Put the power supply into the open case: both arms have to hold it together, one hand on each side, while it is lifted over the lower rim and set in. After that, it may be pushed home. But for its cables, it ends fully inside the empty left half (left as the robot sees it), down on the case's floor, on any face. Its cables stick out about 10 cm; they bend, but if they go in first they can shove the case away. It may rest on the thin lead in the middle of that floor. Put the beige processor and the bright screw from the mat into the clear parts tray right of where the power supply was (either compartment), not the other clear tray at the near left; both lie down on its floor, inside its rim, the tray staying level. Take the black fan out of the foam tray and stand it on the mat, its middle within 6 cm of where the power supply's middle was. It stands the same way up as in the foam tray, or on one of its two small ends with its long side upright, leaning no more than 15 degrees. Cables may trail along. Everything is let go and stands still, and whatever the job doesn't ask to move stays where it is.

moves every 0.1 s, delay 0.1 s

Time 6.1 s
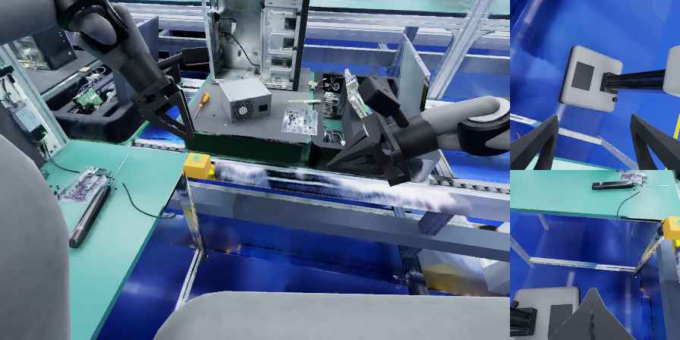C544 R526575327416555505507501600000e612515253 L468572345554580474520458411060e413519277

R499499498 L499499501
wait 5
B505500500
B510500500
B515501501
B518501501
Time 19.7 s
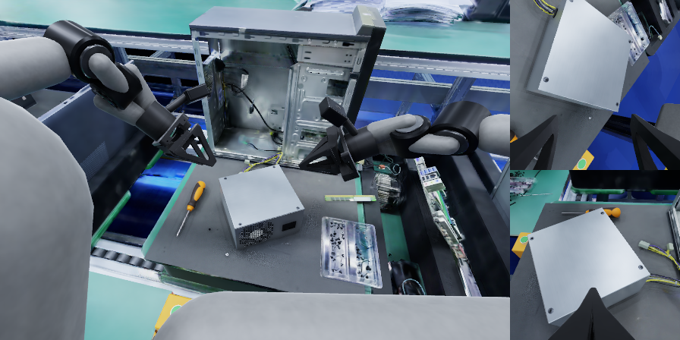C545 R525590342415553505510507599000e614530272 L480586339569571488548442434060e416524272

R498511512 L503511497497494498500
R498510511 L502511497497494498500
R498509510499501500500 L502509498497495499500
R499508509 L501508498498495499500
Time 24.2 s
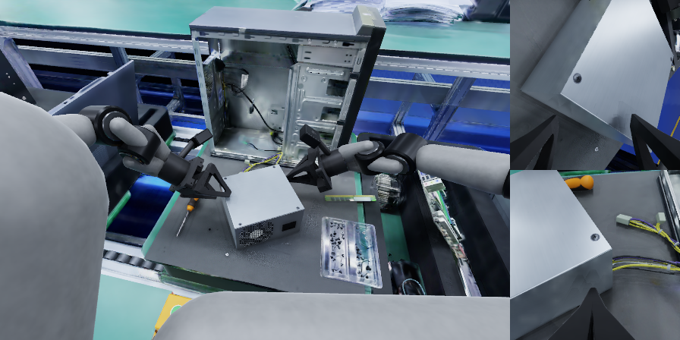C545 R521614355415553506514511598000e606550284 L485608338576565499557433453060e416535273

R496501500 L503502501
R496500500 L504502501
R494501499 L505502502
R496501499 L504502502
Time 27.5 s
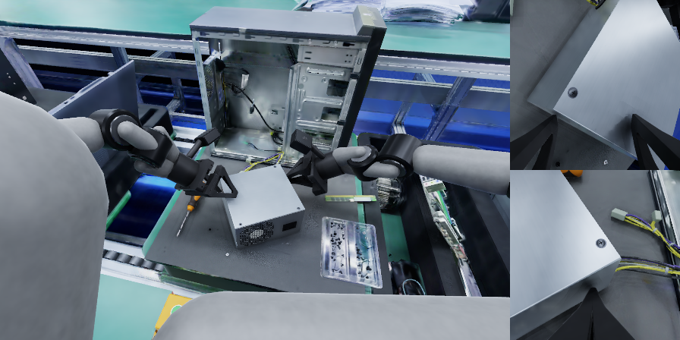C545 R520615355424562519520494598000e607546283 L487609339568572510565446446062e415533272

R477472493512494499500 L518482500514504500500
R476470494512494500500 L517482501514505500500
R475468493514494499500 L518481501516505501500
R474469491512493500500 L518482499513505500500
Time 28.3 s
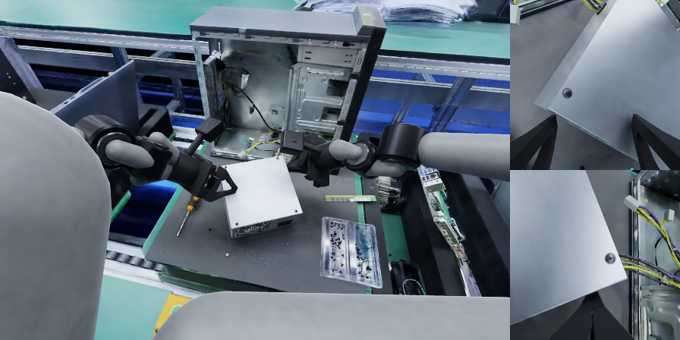C545 R520606356437568538511460591000e608537281 L487602341560573533566478429062e413526263

R472469489514491499500 L514483498516508500500
R472470489512491501500 L515484498513508499500
R473471489512491501500 L515483499513509499500
R473470488515491499500 L515481500516510500500e502490494
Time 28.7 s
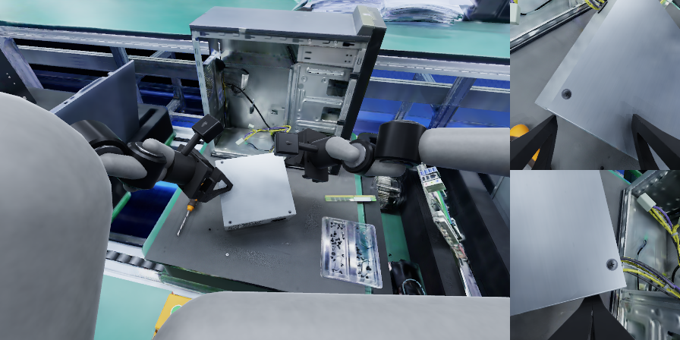C545 R519601356441567545504447585000e608534281 L485599342558569543563495423062e413523260

R473471489512492500500 L516483498512509498500e503491496
R472472489511491501500 L514484499513510499500
R471469490514490499500 L514480502517511499500
R472472490511491500500 L515484498512510498500
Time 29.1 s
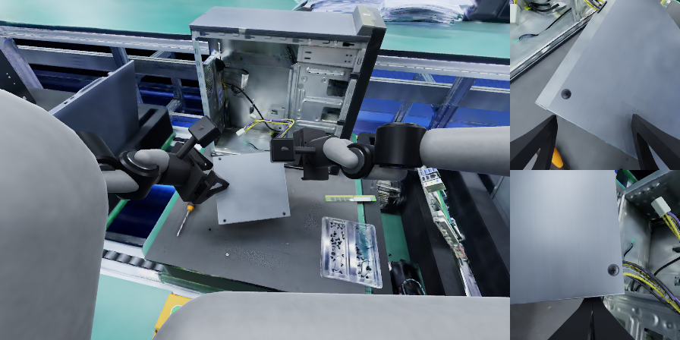C545 R518597355445565552495436576000e607531281 L483597342559564550558511419062e413520257

R473471494511491500500 L516483502513510498500
R474470498514490499500 L517482507518512498500
R475473496512491501500 L518483505514510497500
R475474497511492501500 L519483505512509497500
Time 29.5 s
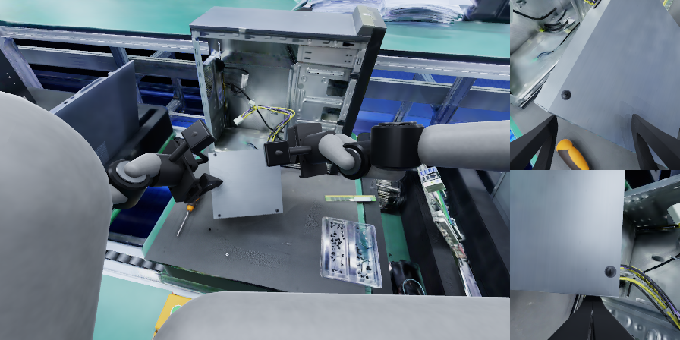C545 R516593356447563557486427567000e606528281 L480595345560557556551527418062e413520256

R475475498512491500500 L519481508515511497500
R474474499512491501500 L518480510515511497500
R476475500513491501500 L520479512516511497500
R478477501514491500500 L522478512518512496500
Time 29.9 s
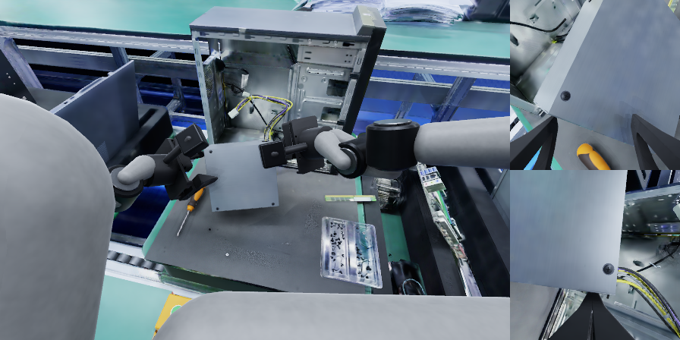C545 R514590357447558561478421557000e605527282 L478595348563550560545540420061e413522257

R479478501512491501500 L523479511516511495500
R478478501512492501500 L523479510516511495500e502510515
R478479501514491501500 L523479511518512496500e503513517
R478480499512491501500e496502505 L523478511517512496500
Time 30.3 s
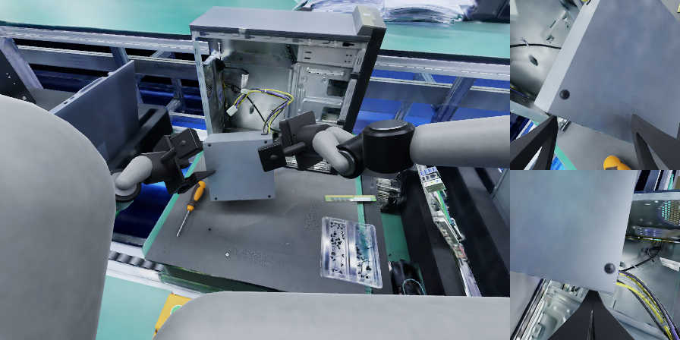C545 R513587360446552566472415544000e604527283 L476594353567538564540554426061e413527260

R480480501512492501500 L525478512517512495500
R479481501513492501500 L524479511518513495500
R479482500513492502500 L525482508515512495500
R479484500512492502500 L525482509514511495500
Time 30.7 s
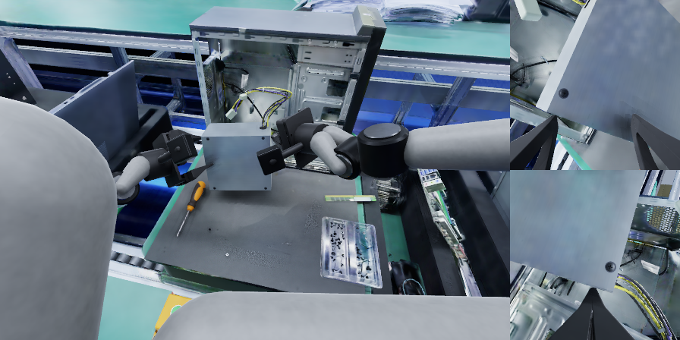C545 R512586363445545570466411531000e603528285 L475593359572526564534567434061e413533265

R480483502512493502500 L526482510515511494500
R480482502512493502500 L527483511515512494500
R480483500509493503500 L527484507512511494500
R481484500509494503500 L527484507511510495500
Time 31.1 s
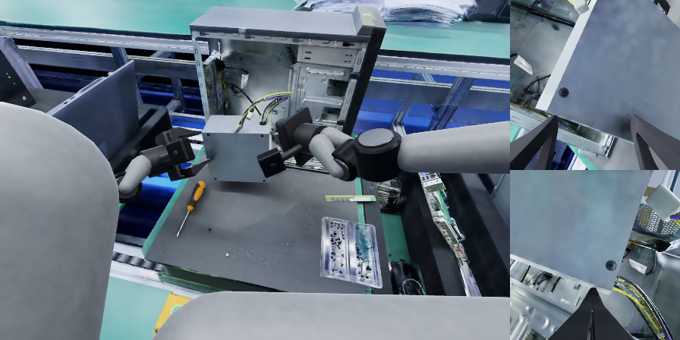C545 R512585366445538574462409519000e601529286 L475593364576516563532576443061e414541270

R481484501510494503500e497510505 L528483508512510495500
R481483502511494503500e497512505 L528483510513510494500e508533511
R482483503511494503500 L529484510513511494500e509537511
R482485503510495502500 L530486508512510494500
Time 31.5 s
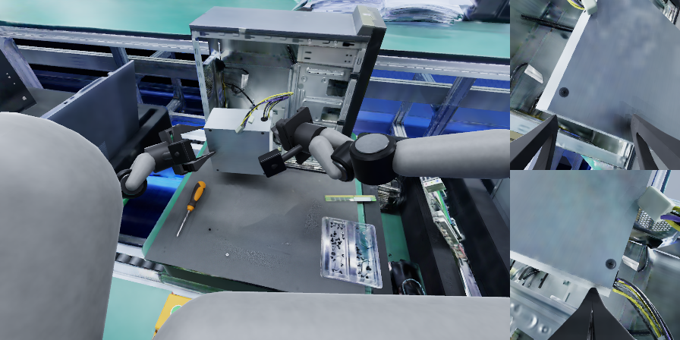C545 R512585369445532577461409509000e601532287 L476593370579506561531582452061e417550273

R482486503510495501500 L529488507511508495500
R481484504511494501500 L528485508512507495500
R480482505511493502500e496513506 L528484508513507495500e517535509
R480483501509494503500e498514504 L527484504510507495500e514531504
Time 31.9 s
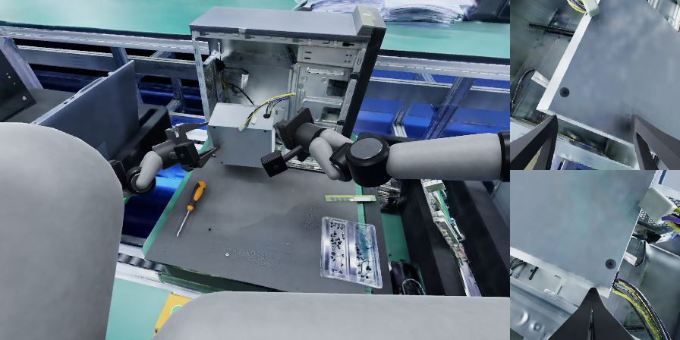C545 R514585374446526580457410500000e600535289 L477594376580497560531587462061e421560277

R480488500506494503500 L528488502506507495500
R482494501504494501500 L528493503506508497500
R481490505506493502500 L527488507508507497500
R479483503507493503500e496511504 L526484506507507497500e519521510
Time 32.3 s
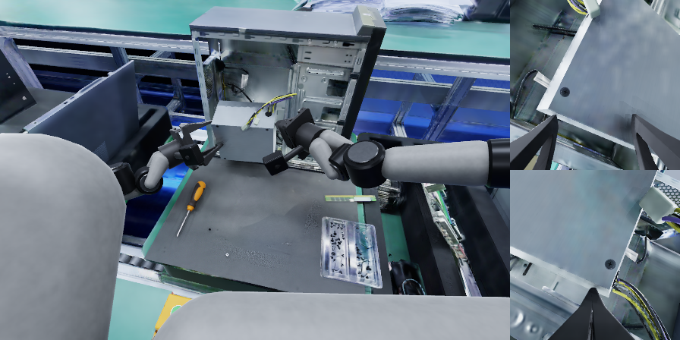C545 R515587378447522582456411496000e600539289 L479596380580492559533588467061e426570279

R478486500505493504500e497513503 L524486505505507497500e519519508
R479495497502493503500 L525494501504507498500
R480501497501494502500 L526499500503506498500
R478495497502494503500 L524493501503506498500
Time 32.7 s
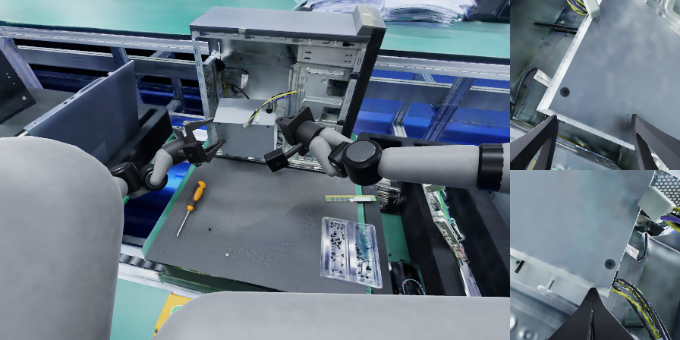C545 R516588381447520582456411493000e599543290 L480597383580489559534589469061e432576281

R477490495503493503500 L521489499504506498500
R478490493503493504500e499512500 L520488498505507499500
R479491492503493504500e500514499 L519489498505507499500e513508506
R480494490502494503500 L520491497504506499500e513509504
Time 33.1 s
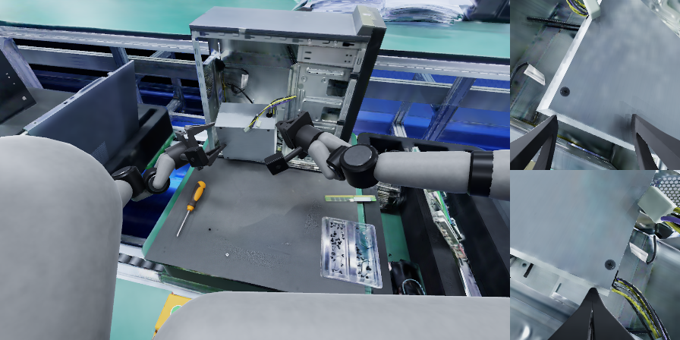C545 R516591383447519582456411492000e599547290 L480600384581489558534589469061e435578283

R481495490501493502500 L520493496503506498500
R482495490501494502500 L520493496502506499500
R483495491501494503500 L519495497502505499500
R484494491501494503500e501510498 L517497497502505500500
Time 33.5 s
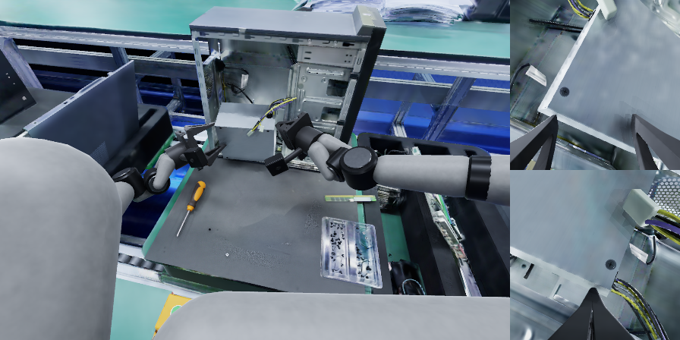C545 R516591383446518582456411491000e599549290 L480600384581487557535589470061e437580284

R484495491501494502500e501511498 L516498497502505500500
R485498489500495502500 L515500498501505500500
R486500490499495502500 L514501498501504501500
R487499491500495502500 L513502498501503501500e509506502
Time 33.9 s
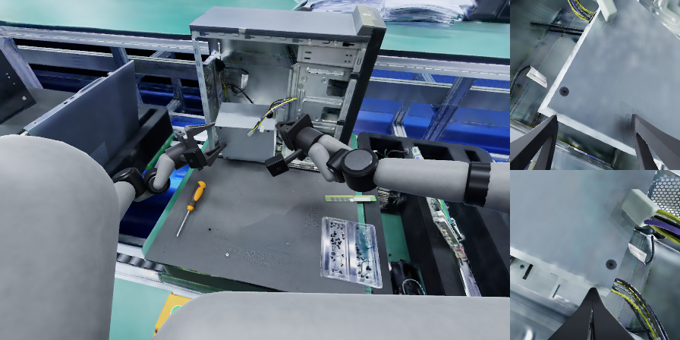C545 R516592383446517582457410490000e600552289 L480600384582485556536589471061e439580285

R487500491500495501500 L512504498500503501500e509506502
R489501491500495501500 L512503498500504501500
R491502491499495501500e502509496 L510505498500504501500
R491502492499496501500e502510496 L510506498500503502500
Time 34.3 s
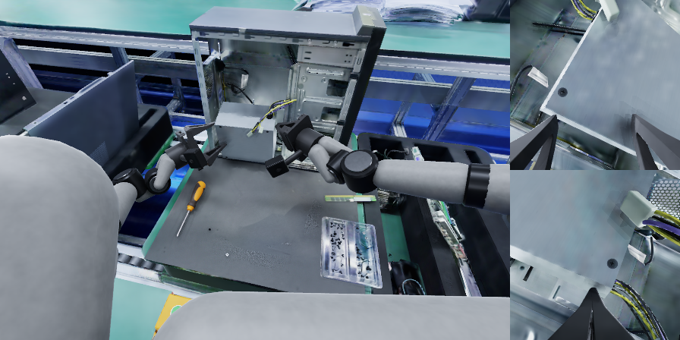C545 R516592382444516582457410488000e600552288 L480600385582484556536589472061e441581286

R492504491499497501500 L509504499500502502500
R494503492499497501500 L508504499
R494503493499497501500 L508504499
R494504493498497500500 L508504499
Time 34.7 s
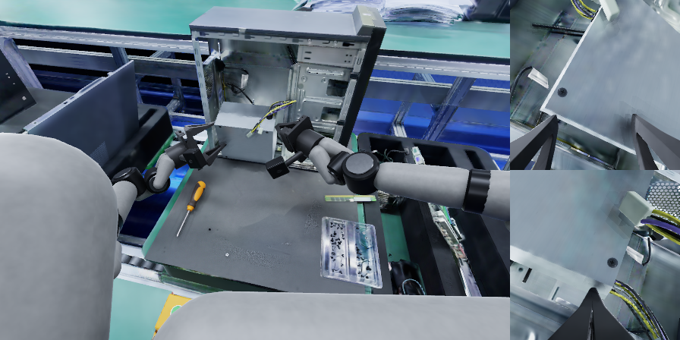C545 R516592382444515581458410487000e600555287 L479600385582484555536589472061e442581287

R494504493498497500500 L508503499
R494504493498497500500 L509503499
R494504493498497500500 L509503499
R494504493498497500500 L508504499
R494504493498497500500 L508504499
R494504493498497500500 L509503499
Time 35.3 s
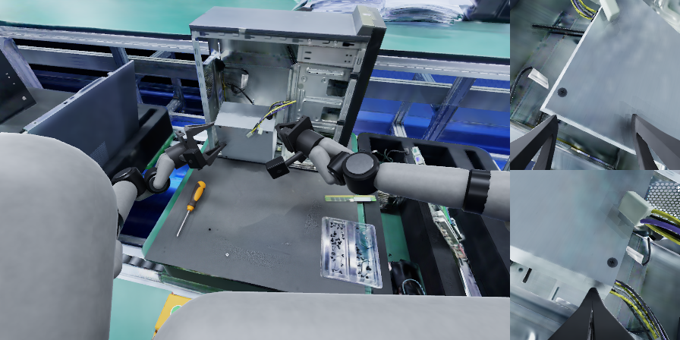C545 R516592382444515581458410487000e600555287 L479600385582484555536589472061e442581288

R494503493498497500500 L509503499
R494504493498497500500 L509504499
R494504494498497500500 L508504499
R494504494498497500500 L508504499
R494504494498497500500 L508504499
R498501497499499500500 L504502500499501501500
R501499501500501500500 L499500500500500500500
R504499499499499500500 L496500500500501501500
R507499497498496500500 L493500500499503502500
R508500492498497500500 L493498498
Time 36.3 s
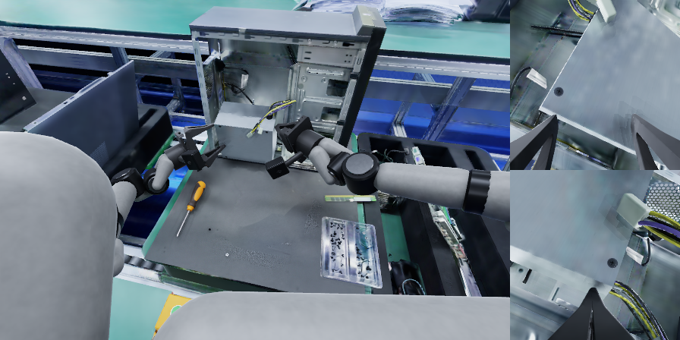C545 R515592381442515580459410487000e601555287 L478602384583485554535589471061e442580288

R510499491e511501489 L495492497
R506501489499501497514e509501490 L495492493501501503500
R505508488498502493507 L491497491499501505500
R506509489497503492506 L491501488498502506500
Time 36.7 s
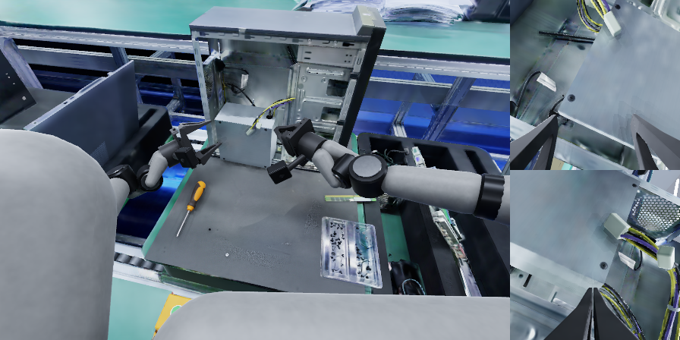C545 R515592376440517578458410487005e603554285 L476598382584484551534590472061e439578287

R504508488497502492500 L492499488499502507500
R505502494499502493500 L493498492500501505500
R503504495498502491507 L494498491500502507500
R501507494497503489507 L494498490499504510500
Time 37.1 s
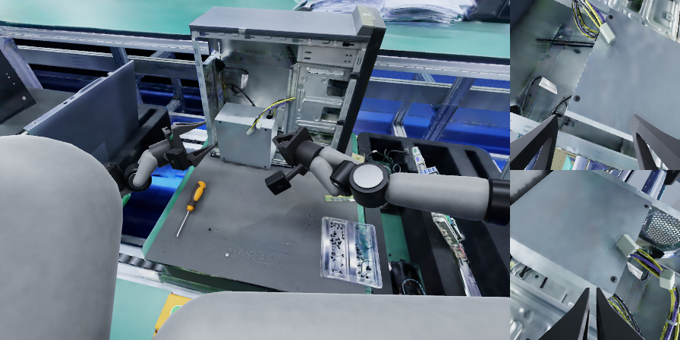C545 R514595371443525578450414492006e604552284 L474596378586490549527592471061e432576282

R499507492497503488500 L493497488499505512500
R501504496498502492500 L492498492500503509500
R498504499498502491510 L494496494501504509493
R495508500497503487510 L494498493500505512493
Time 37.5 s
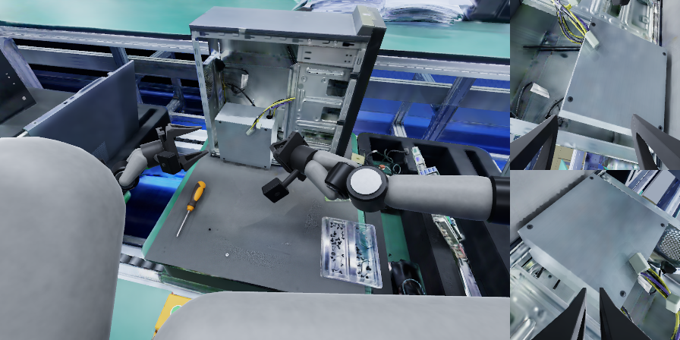C545 R513599368449536578439421497012e604550284 L471597374589501545515594469059e427572280

R493507500497502487506 L495497493500506512500
R494505504497503488511 L492497493501506513495
R495506506496503487511 L494500493501506514495
R495508506496503487507 L494502493500505513500
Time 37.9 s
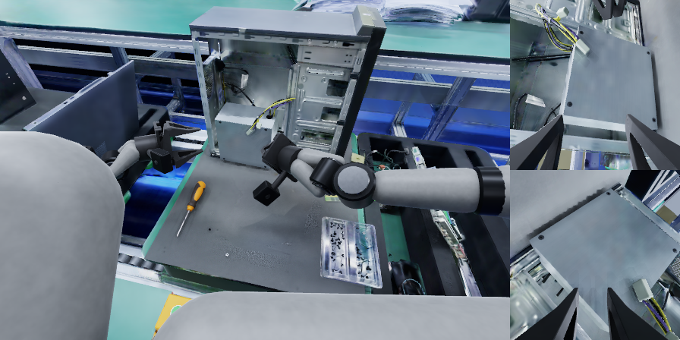C545 R508602367458548577427432503026e600548288 L469596371591513538499595470050e425567280

R495508506497502487512 L494500493500506512495
R494510505497502486511 L494500493500507513495
R495509505496502487507 L494499495501506513500
R494508505496502487512 L492500494500505513495
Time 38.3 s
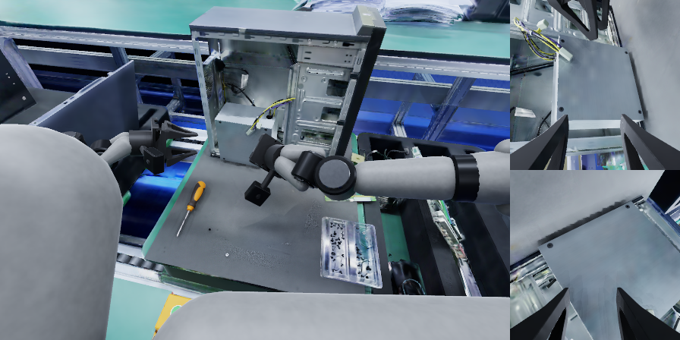C545 R505605369469558575417445509039e594547293 L467596368591527531482594471043e423562281

R494509505496502486511 L492501493500505513495
R494509504496502487507 L493499494501506512500
R494508504496502489512 L494498495501505511496
R496508505497502489511 L494498496501504511500e497483502
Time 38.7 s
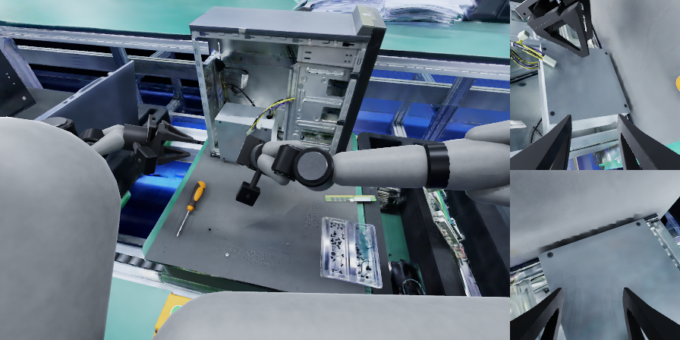C545 R501609370481566573409460513051e587546298 L464596365588540525466590473037e421557281

R497508504496503489507 L493501495500504511500e497482502
R498506503497502490500 L495497498501504509500
R498505503497502492512 L495495499501503507494
R501506504497502492511 L495498497501503507494
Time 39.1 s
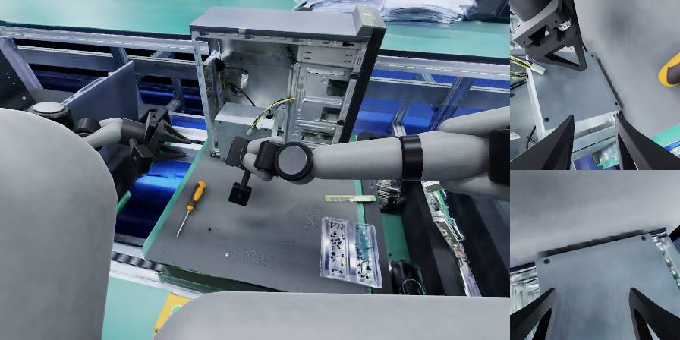C545 R498611371491571570405472516062e580546301 L463596364584550520455586476033e421553282

R501506503497502492507 L494502496500503508500
R500504504498502493500 L495501497500503508500
R501504503498502494500 L496499498500503507500
R502504503497502494500 L496500498501503506500
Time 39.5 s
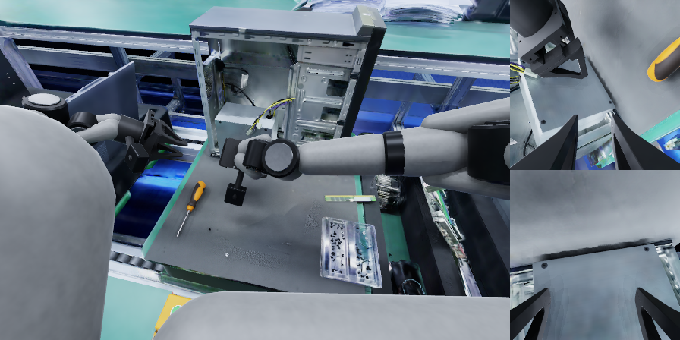C545 R496613371498573568404481518070e576546303 L461596362581556517447582478028e420550282

R503503503498502495500 L497501498500502505500
R503503503498502495511 L497500499500501505495e499488501
R503503503498502495511 L496499499501502506495e499486500
R503503504498502494506 L495496501502502505500
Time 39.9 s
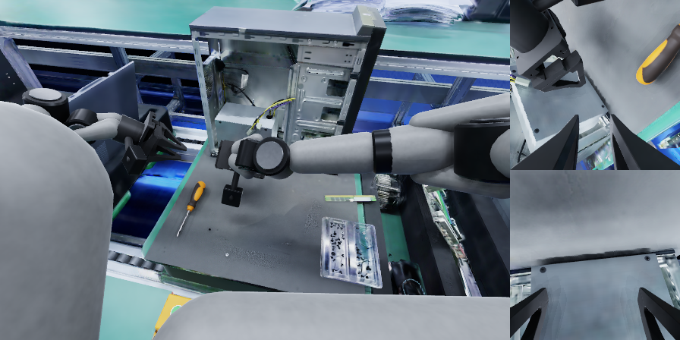C545 R495615371503575566403487519077e572546304 L460597360578561513442578479024e420548282

R502503503498502494500 L496495501501501505500
R502503503498502494500 L497497500501501505500
R501503503498501495500 L497498499501502505500
R502503503498502495500 L496499500501502505500
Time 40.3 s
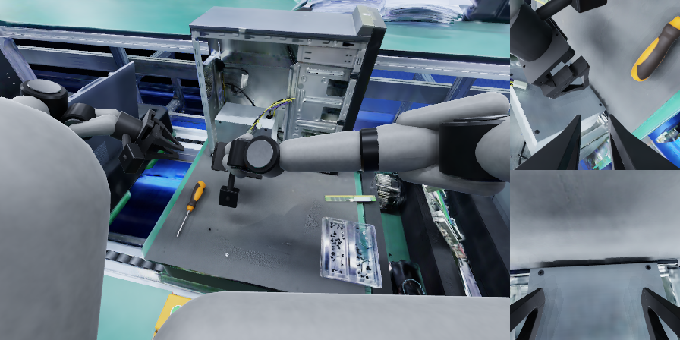C545 R494616372508576565402493520080e568546305 L459596360575565513438576482023e420545282

R503503504498502494500 L495500499501502506500
R503502503498502496500 L497499500501502505500e501489501
R504500502 L498498501501501503500e501490501
R506499503 L499496502
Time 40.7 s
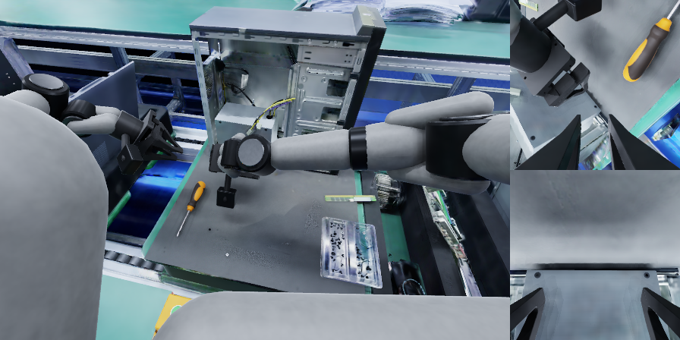C545 R492617372512576564402498521080e565546306 L459597358572569510433573484023e420543282

R507500503 L497497504
R507500503 L498498503
R507500503 L498498503
R505499502
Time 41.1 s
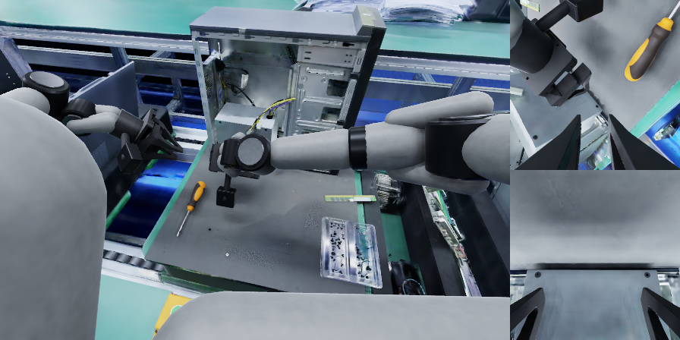C545 R493617372513576563402499521080e565546306 L459596359572569511433573484023e420542282

R503499501
R502499501
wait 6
R501499506 L500500497500501503500
R502499512 L500500494500502505500
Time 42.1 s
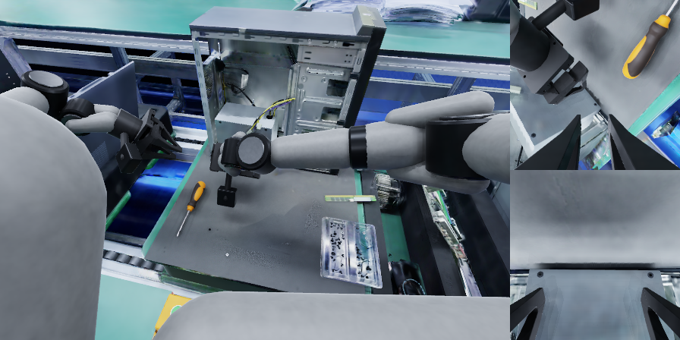C545 R494618373514577563402500522080e565546306 L458596359571569511432572484023e420542282

R500499515 L500501491500503506500
R495499510 L500502492499502504500
R493498509500497501500 L499504489499503506500
R494499511 L499504486499504508500
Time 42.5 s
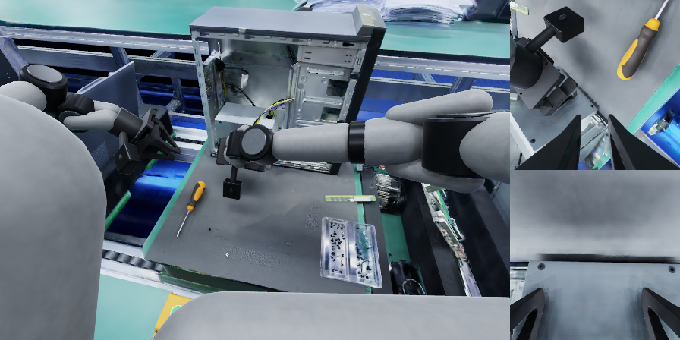C545 R497618378516576562403502524080e564546306 L458596357567574510427567487023e419539281

R496499514 L499503485500505510500
R497498515 L498503486500504510500e498481492
R498498514 L498503485500505510500e498481493
R498498514 L498501485500505509500
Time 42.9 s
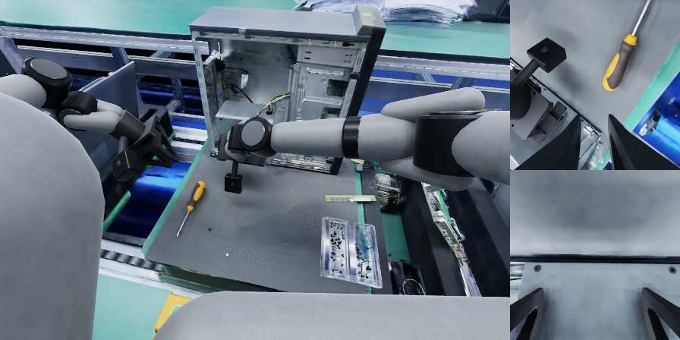C545 R497618383516577562403502522080e561546307 L457598351557582506418557492023e418535278

R499498515 L499499487501504509500
R499497516 L498503485500504510500
R500497516 L498504484499505509500
R500498516 L498503485499505509500
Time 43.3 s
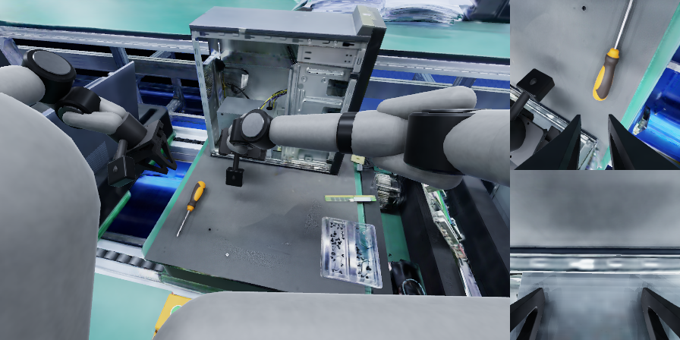C545 R497617388515577562402501522080e558545307 L456598347547588504412547498023e417529275

R500499515 L498503484500505510500
R499498515 L498503484500504510500
R497498504 L498502488500503507500
R495497492 L499501492499502505500
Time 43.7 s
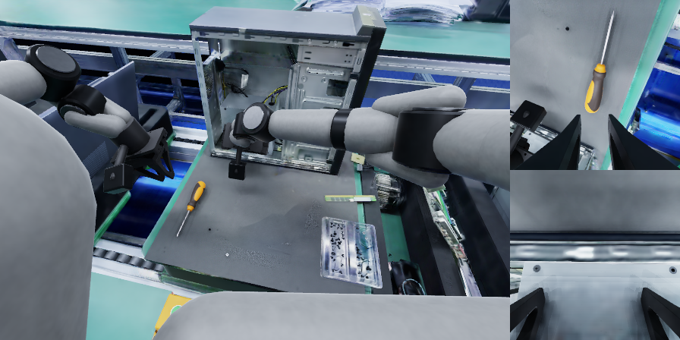C545 R499617393515577562403501522080e556545307 L456599342535593502407535504023e416526272

R495498486 L500502493499502504500
R495499484 L501502492499502503500
R496499485 L501502492499502503500
R496499486 L499503493499501503500
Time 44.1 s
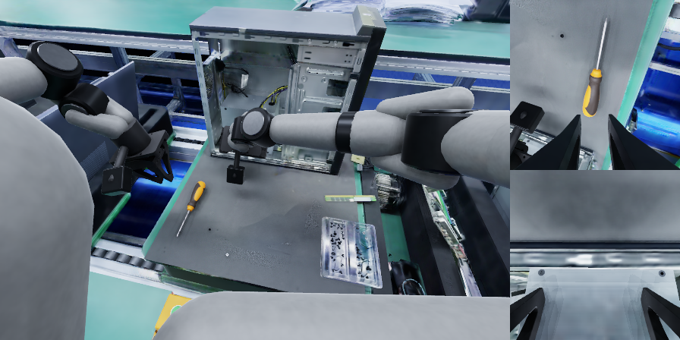C545 R497617389514577563402501522080e559546307 L455599340531595501405531507023e416524271

R496499486 L500502493500501503500
R496498485 L501502492500502504500
R496498484 L499502492499502504500
R496498484 L500502493499502504500
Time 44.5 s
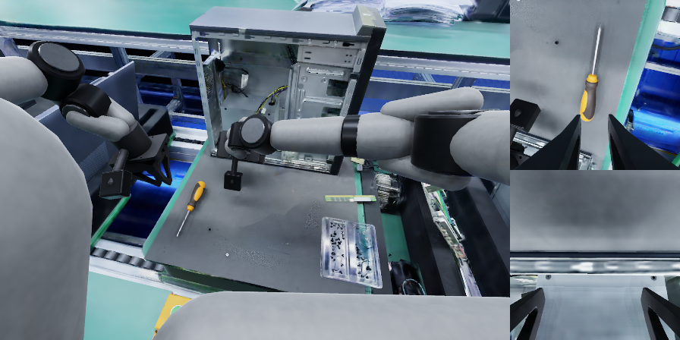C545 R496617383514577563402501522080e561545307 L455599338526596501404526509023e416523270

R496498485 L500503492499502504500
R497498486 L501503491499502503500
R503499488499500501500 L501502492499501503500e502492498
R508499489 L500502492499501503500e503492498
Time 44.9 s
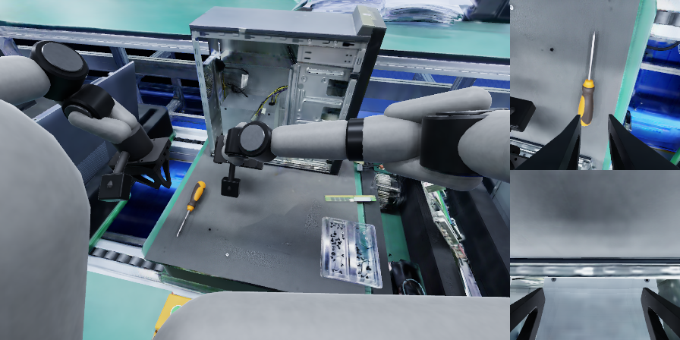C545 R495616378514577562402500521080e564545306 L455600336522598500403522511023e416522270

R512498490499501502500 L501500494500502503500
R512499489 L501500496501502503500
R511499489499500501500 L501502493500502504500
R512499489499500501500 L500504491499502504500
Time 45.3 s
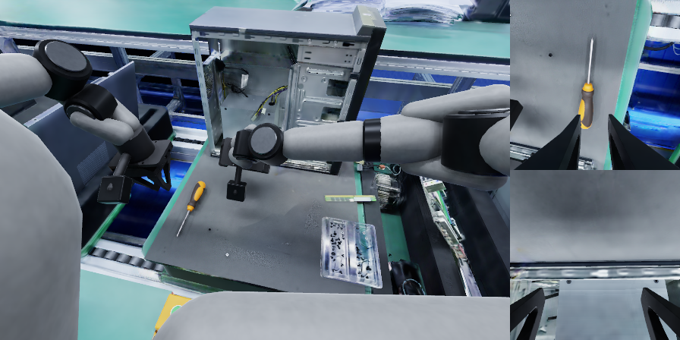C545 R499616374513578561402499522080e569544305 L455600335518598501402518513023e417520269

R509498492 L500502493499501503500
R510499494499500501494 L501502493499501502500
R511499495498500502494 L502503492499501503500
R512499495 L503503491499501503500
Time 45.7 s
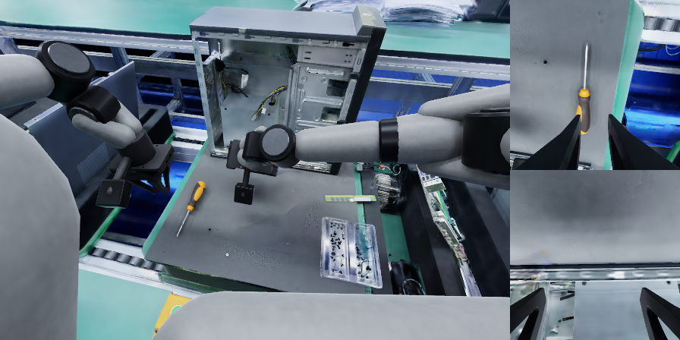C545 R504616372513579560403499523076e574542304 L454600333513599500402513515023e417519268

R513498495499500502500 L503502492499502503500
R511498494498499502500 L502502492499502503500
R511499494498499502500 L503503491499501503500
R511499495 L503503491499501502500
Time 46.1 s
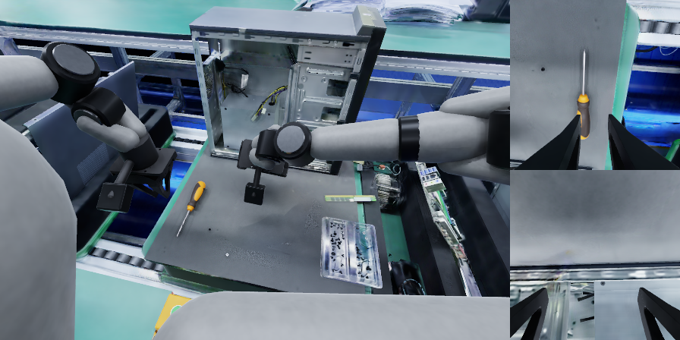C545 R511615370513581557403498524074e579540302 L455601331509600500402509517023e417518268

R508499495499499502500 L502502493499501502500
R509500494498499503500 L502502493499501502500
R510499494498498503500 L505503492499501502500
R511498495 L506503491499501502500
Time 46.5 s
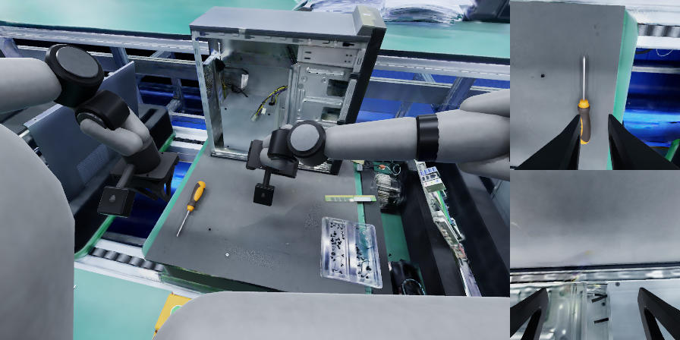C545 R516615369512582556403497525074e584539300 L456601329506600500402506518023e417518267

R511498495499499502500 L505503491499501502500
R510499493 L505503492499501502500
R511500493498499502500 L505503492499501502500
R511500494498499502500 L505503492499501502500
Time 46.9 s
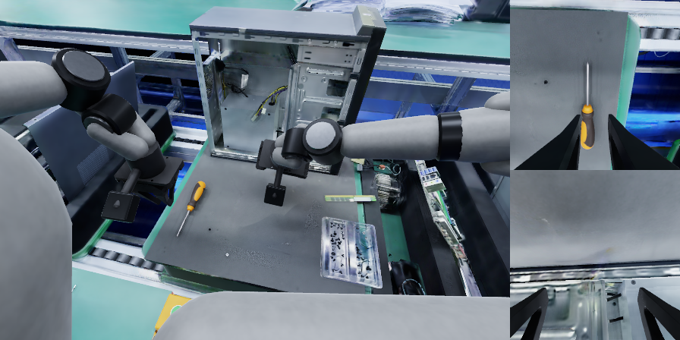C545 R521615367511583555403496525074e588536298 L457602328503600500402503520023e417517267

R509499495 L505503493
R508498495499499502493 L506503493499501501500
R509499493498498503493 L507503493
R511499493498499503500 L508504492
